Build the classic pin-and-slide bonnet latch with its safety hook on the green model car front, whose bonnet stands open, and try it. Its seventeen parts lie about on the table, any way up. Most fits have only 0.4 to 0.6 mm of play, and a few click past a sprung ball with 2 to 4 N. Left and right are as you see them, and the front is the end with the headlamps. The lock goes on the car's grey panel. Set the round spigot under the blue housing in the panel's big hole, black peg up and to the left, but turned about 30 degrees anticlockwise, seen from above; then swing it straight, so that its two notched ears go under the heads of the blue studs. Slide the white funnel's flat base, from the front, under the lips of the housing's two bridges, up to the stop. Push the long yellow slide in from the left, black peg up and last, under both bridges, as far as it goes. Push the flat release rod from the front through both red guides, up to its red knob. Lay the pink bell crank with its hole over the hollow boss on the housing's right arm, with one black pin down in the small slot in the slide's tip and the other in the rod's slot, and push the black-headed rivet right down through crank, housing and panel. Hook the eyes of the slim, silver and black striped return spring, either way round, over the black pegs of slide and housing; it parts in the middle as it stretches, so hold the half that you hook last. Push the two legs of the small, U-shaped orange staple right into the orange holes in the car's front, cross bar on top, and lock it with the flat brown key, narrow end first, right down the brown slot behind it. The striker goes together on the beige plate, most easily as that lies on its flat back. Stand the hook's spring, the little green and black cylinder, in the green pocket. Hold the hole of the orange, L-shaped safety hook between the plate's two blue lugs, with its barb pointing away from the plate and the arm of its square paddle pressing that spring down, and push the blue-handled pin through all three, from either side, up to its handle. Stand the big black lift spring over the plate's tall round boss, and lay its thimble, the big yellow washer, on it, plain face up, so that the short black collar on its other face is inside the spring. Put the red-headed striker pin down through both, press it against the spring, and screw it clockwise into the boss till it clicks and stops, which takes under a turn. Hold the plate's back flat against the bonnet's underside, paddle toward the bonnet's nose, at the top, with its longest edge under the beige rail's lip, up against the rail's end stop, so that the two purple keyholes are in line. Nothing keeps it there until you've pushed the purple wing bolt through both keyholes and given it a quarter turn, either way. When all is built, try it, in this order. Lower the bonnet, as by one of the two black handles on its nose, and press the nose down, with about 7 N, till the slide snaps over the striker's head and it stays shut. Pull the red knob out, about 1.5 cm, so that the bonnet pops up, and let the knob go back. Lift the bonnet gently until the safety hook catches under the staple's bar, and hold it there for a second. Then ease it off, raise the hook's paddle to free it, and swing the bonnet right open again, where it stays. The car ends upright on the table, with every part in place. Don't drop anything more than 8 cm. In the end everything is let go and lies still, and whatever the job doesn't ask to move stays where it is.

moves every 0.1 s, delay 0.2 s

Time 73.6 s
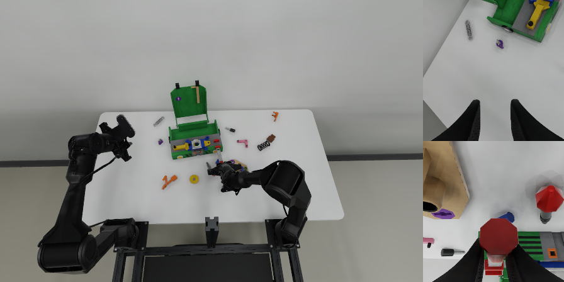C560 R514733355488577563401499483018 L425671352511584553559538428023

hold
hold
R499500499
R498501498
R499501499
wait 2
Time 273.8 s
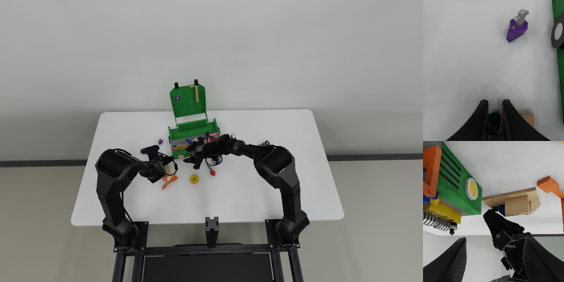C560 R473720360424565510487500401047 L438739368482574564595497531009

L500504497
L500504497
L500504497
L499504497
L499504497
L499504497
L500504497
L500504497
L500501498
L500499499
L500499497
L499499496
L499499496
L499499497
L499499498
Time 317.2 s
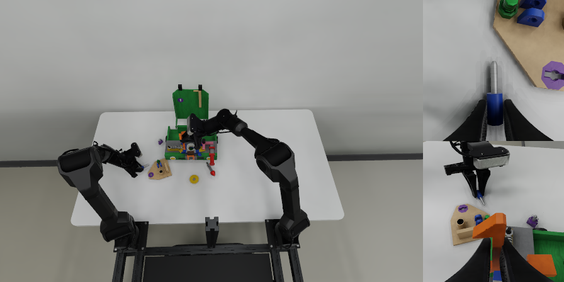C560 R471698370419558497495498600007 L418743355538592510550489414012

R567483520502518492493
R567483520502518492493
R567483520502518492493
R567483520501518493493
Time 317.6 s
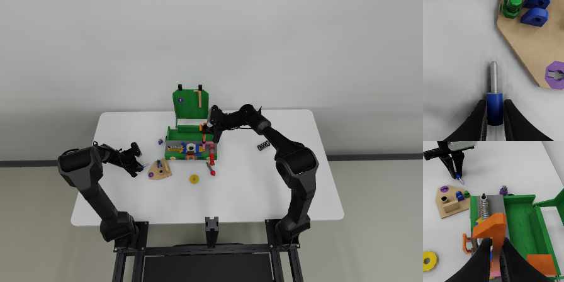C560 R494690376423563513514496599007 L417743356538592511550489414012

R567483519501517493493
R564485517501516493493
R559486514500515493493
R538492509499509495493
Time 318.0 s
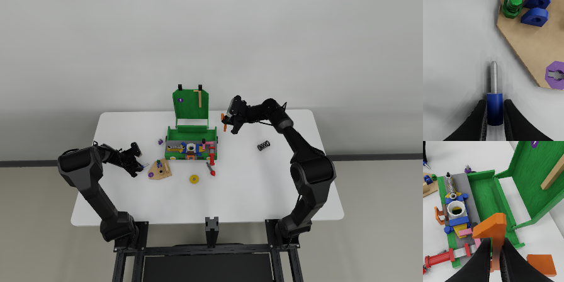C560 R516682383432567531534491594007 L417743356538592511550489414012

R518496505500504497493
R505498502
R501499502
R501499502
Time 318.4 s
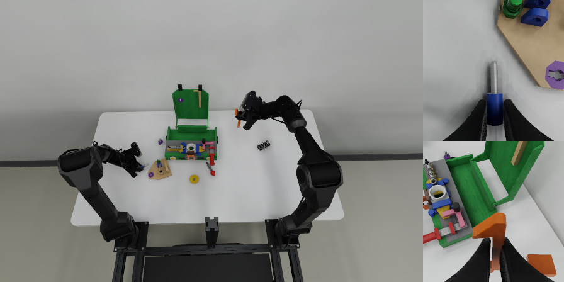C560 R528680386438570536543491590007 L417743356538592511550489414012

R501500502
R501499502
R500499502
hold
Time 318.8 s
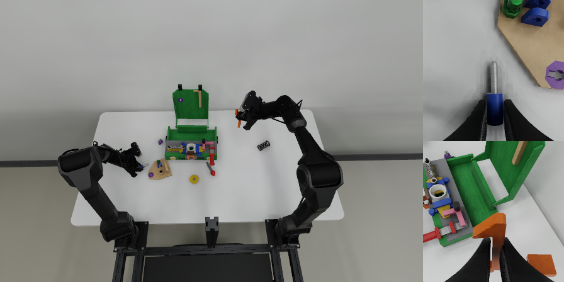C560 R528679386439570536542490590007 L417743356538592511550489414012

hold
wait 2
L500500500500500500514
L500500500500499500511
L500500500500500500507
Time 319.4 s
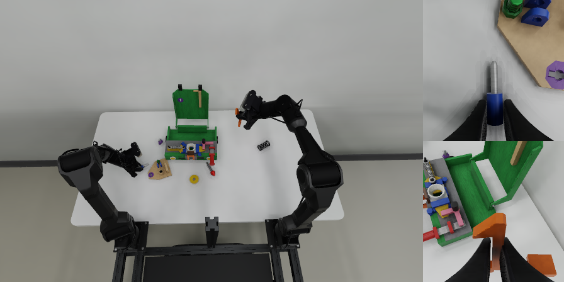C560 R528679386439570537542489590007 L417743356537592511550490414013

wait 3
L498496500
L497492499
L494485499
L493478499
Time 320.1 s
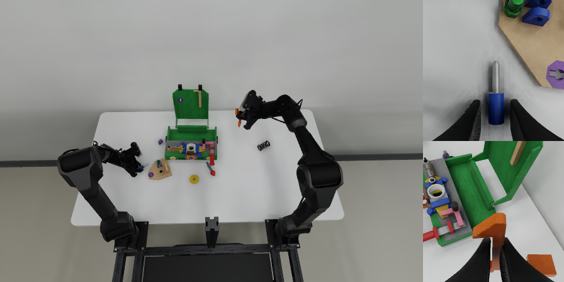C560 R528679386439570537542489590007 L417743356537592511550490414022

L500470498499496501500
L506466498498493504500
L524473500496485509500
L541482500494479514500
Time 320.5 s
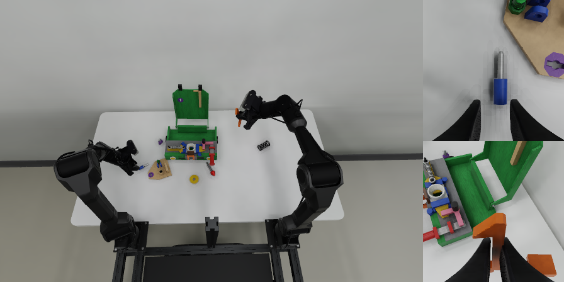C560 R528679386439570537542489590007 L414737356533593513554492416022

L552490500493475516505
L538494500495480512505
L537494500496479512500
L526494502498485508500
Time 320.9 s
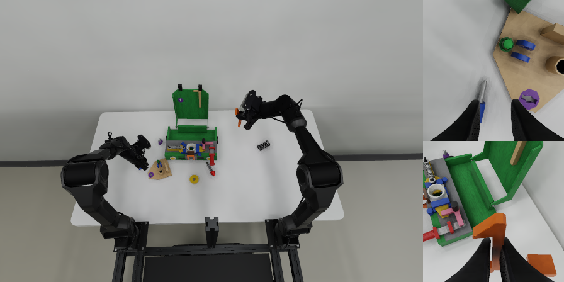C560 R528679386439570537542489590007 L427731357516598511570496429025

L541492501501481507500
L555492498502479505500
L568492494505476501507
L571493493508476498507
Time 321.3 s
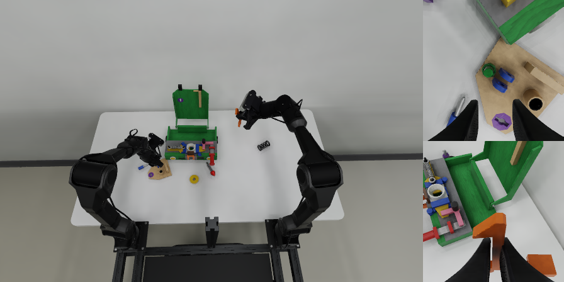C560 R528679386439570537542489590007 L439729358504599513583504444026

L571494491512478494506
L572494492515479491500
L573493493518481488505
L574492493519482486500
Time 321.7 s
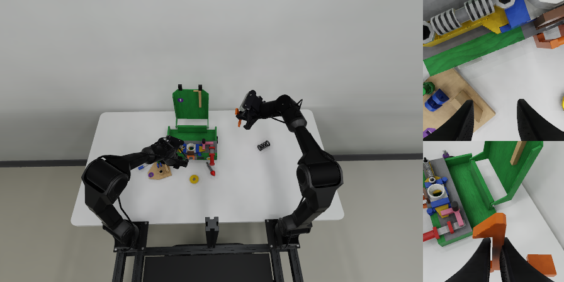C560 R528679386439570537542489590007 L462728355500597523594507467035

L575492493519483485500
L574492493519483485500
L561498497516486488500
L547503503513488491500
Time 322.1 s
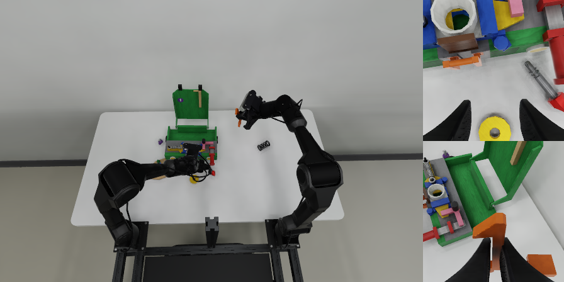C560 R528679386439570537542489590007 L487726352507590544599499486039

L523503505508492497500
L508500505505495499500
L500498503503498501500
L498497503502498501500
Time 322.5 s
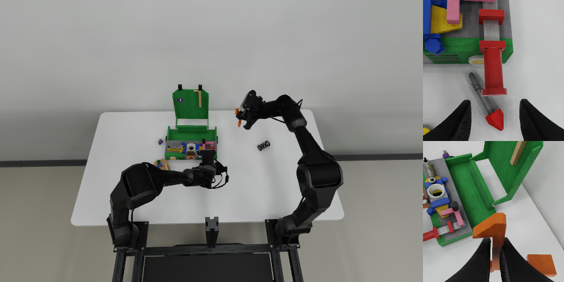C560 R528679386439570537542489590007 L503728352511582556599489497039

L498498502
L498498501
L499498501
hold
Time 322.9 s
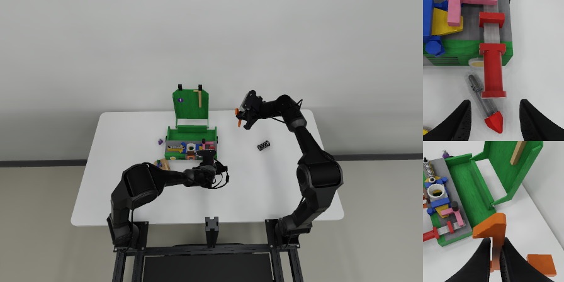C560 R528679386439570537542489590007 L502727353510582557599489498039

hold
hold
hold
L501505503
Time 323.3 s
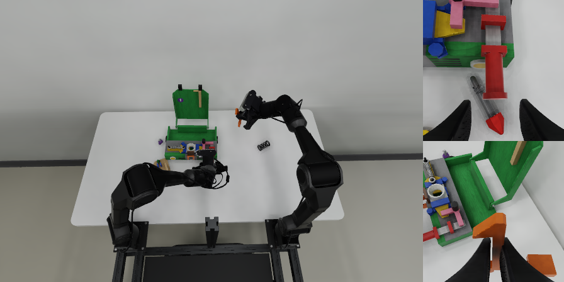C560 R528679386439570537542489590007 L502727353509581557599490498039

L501508506
L501510508
L501507506
L502505506499500499495
L503505506499499499495
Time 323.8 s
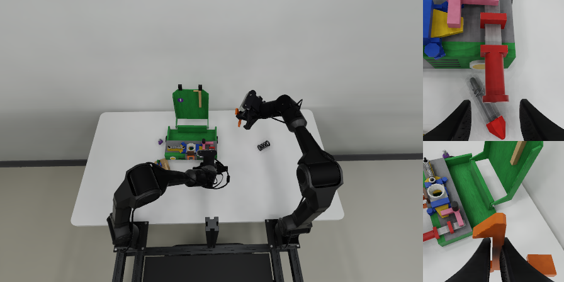C560 R528679386439570537542489590007 L502729354508581558600491498039

L503506506
L502508506
L501508506
L502505504
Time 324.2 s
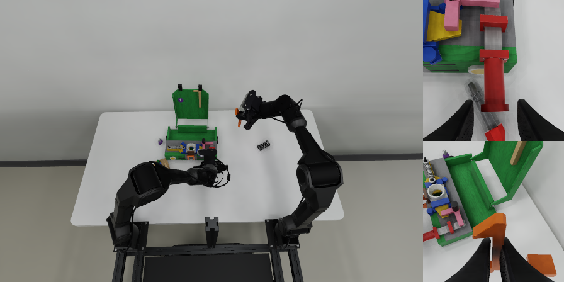C560 R528679386439570537542489590007 L503731356507581558600492499035

L502502503
L502500502
hold
L501500501500500499465
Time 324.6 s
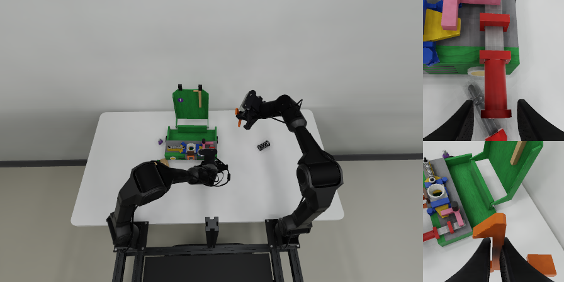C560 R528679386439570537542489590007 L503733357507581558600492499035

L501500501500500499465
L500501501499500499476
L500501501499500499477
L501500500500501499477
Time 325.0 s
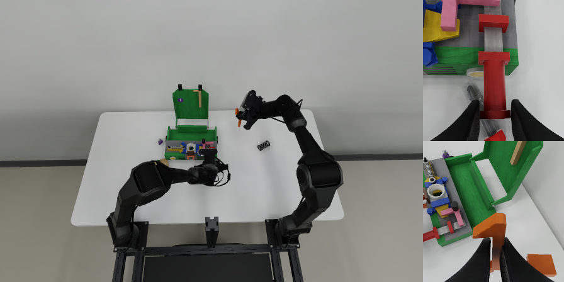C560 R528679386439570537542489590007 L503733357507581558600492499024

hold
hold
hold
hold
L503499502500500500490
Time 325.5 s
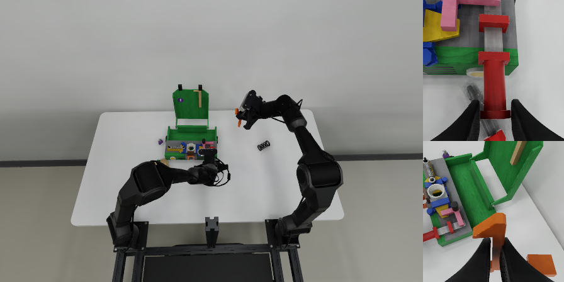C560 R528679386439570537542489590007 L503733357507581558600491499024

L506498504500499499490
L509497507500498499490
L512497509500497498490
L513496510500497498490
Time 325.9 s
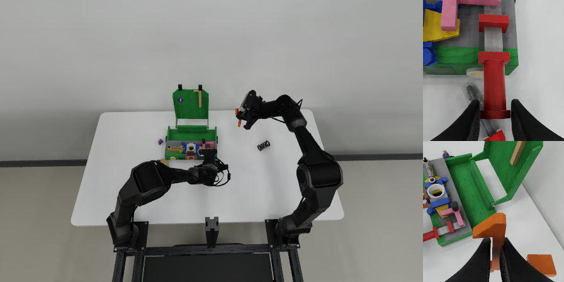C560 R528679386439570537542489590007 L503733357507581558600491500024

L513496510501497498490
L513495511501497498490
L513495512501497498490
L513495513501496498490
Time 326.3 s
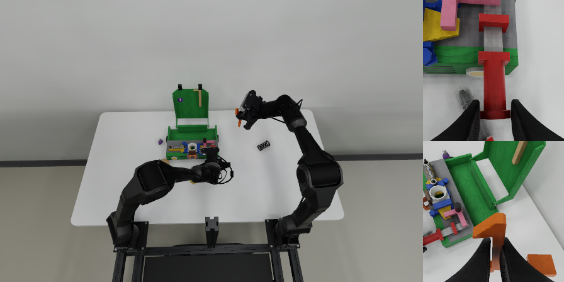C560 R528679386439570537542489590007 L506733359506582557599490504024

L513496513501496499490
L512496513501496499490
L512495513501496499490
L512495513500496499490
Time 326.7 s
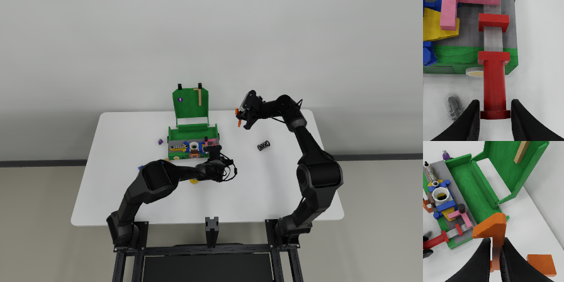C560 R528679386439570537542489590007 L508733362503582558599490509024

L511495514500496499490
L509495511501497499490
L508496510501498498490
L508496511501498498490
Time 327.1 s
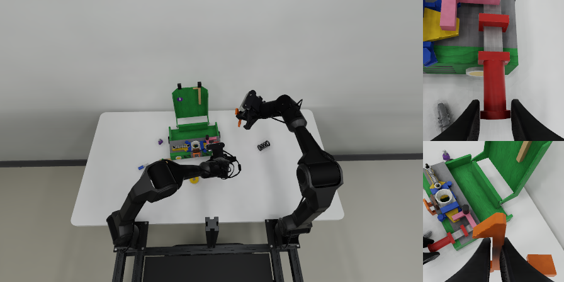C560 R528679386439570537542489590007 L511733364500582557599490514024

L508495511501497499490
L508495512501497499490
L508495512501497499490
L507495511501497498490
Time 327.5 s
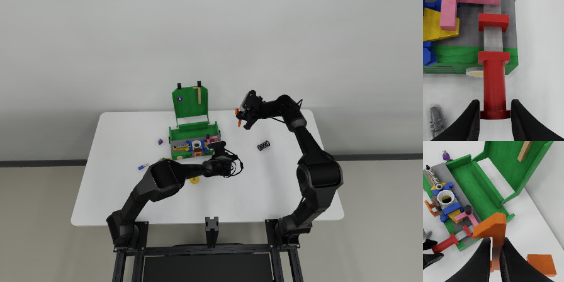C560 R528679386439570537542489590007 L513733366498582557598490517024

L506496509
L504496508
L503495507
L503496507
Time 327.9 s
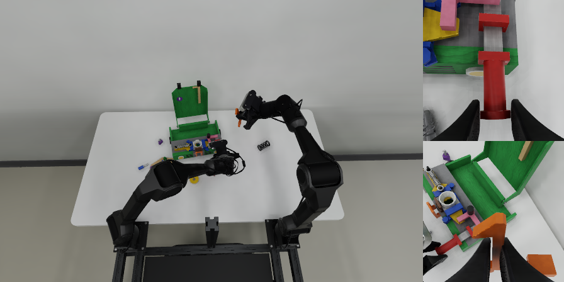C560 R528679386439570537542489590007 L514733367497582557598490519024

L503496506
L503496506
L502496506
L502496505
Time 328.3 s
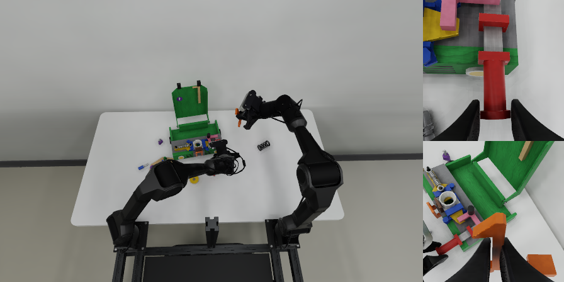C560 R528679386439570537542489590007 L514733368497582557597490520024

L502497504
L502497504
L501497503
L501498503
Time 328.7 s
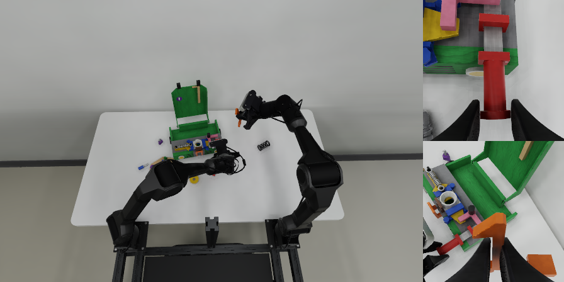C560 R528679386439570537542489590007 L514733368497582557597489520024

L501498502
L501498502
L501498502
L501498502
L501499501
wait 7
L500501499
L499503497
L499503497501500499514
L499502497501501500513
L499502497500501500509
L496503492
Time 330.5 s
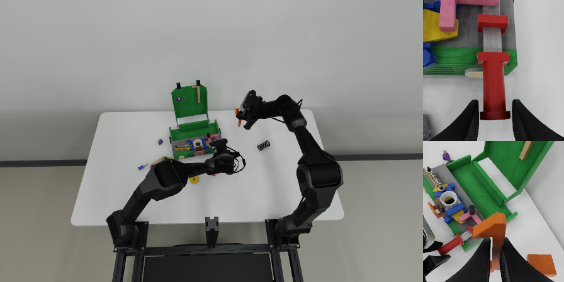C560 R528679386439570537542489590007 L515732370499581559597488519031

L494505488498497503500
L494505486498497503500
L495501484498497503500
L495496483498498502500
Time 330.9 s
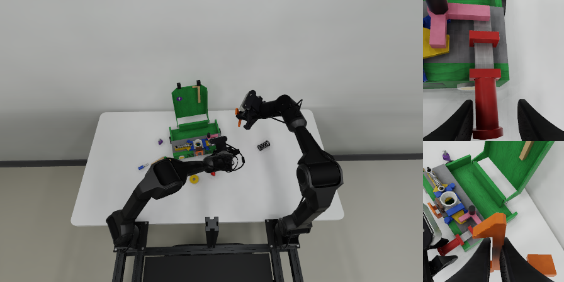C560 R528679386439570537542489590007 L515732372501580560597485517036

L496490484
L495486484
L482484484495501503500
L470483484492504505500
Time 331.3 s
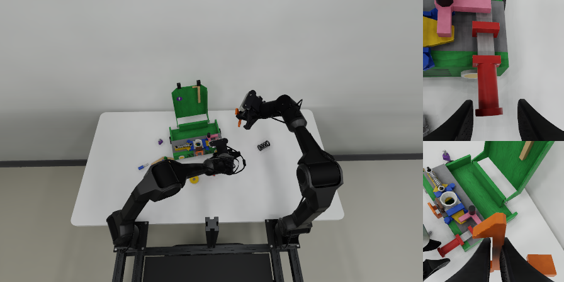C560 R528679386439570537542489590007 L516729368501580560597486517036

L450490492488510509500
L437497500485513510500
L429502506483515511500
L430504507482517510500
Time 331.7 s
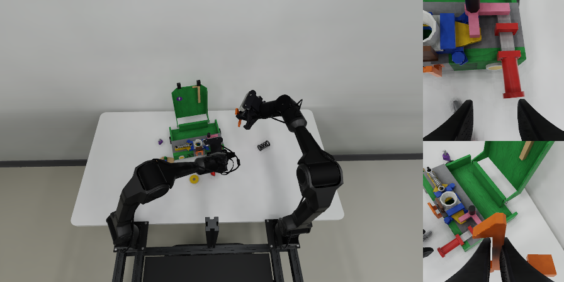C560 R528679386439570537542489590007 L506722364500585553599492512036

L431503505482518509500
L432503504482518509500
L432503502483519508500
L431503500483520508500
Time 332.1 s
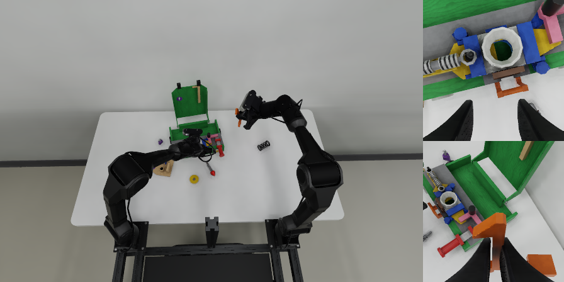C560 R528679386439570537542489590007 L481722368498593536600504496036

L429504496484521507500
L430504493486522505500
L431504489489523502500
L433504487491525499500
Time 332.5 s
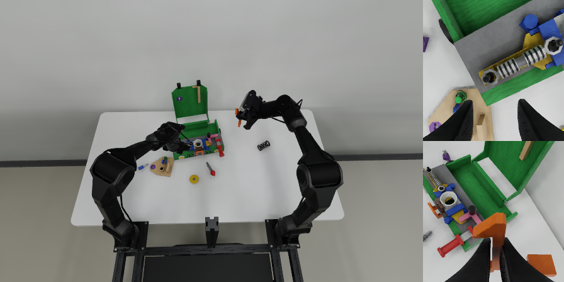C560 R528679386439570537542489590007 L458721369497598521596509472035

L435504482494528494500
L438504479498530490500
L444504477502530486500
L448504477504530483500
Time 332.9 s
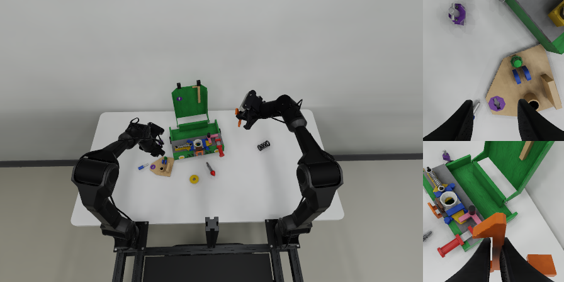C560 R528679386439570537542489590007 L434721365503599512584503446035

L456507478505528483500
L463511479505527484500
L483524483502519488500
L498536488500512491500
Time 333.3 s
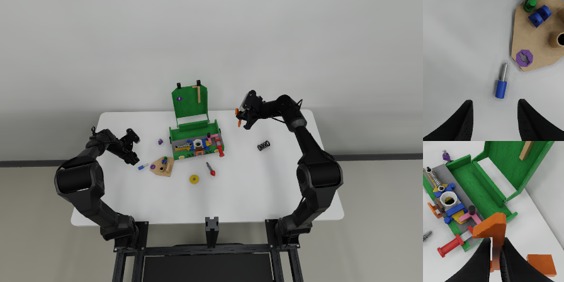C560 R528679386439570537542489590007 L414722359523596513563495423035

L506529493498505494500
L505517497499502496500
L504507498
L504505497499499497500
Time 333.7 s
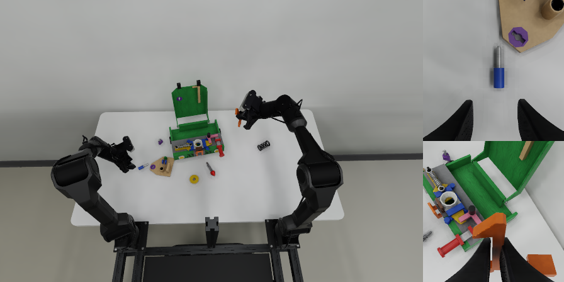C560 R528679386439570537542489590007 L411730356532594511551492414035

L504505497498499498500
L504505497498499498500
L503504497
L502503498
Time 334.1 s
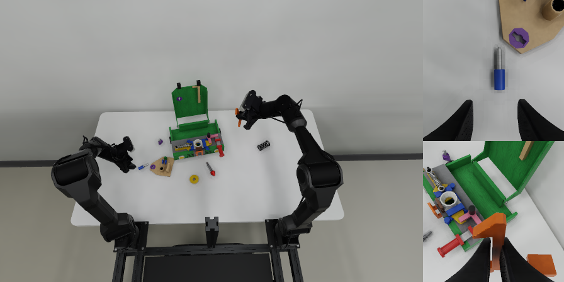C560 R528679386439570537542489590007 L412730356533594511550492414035

L501501499
hold
hold
hold
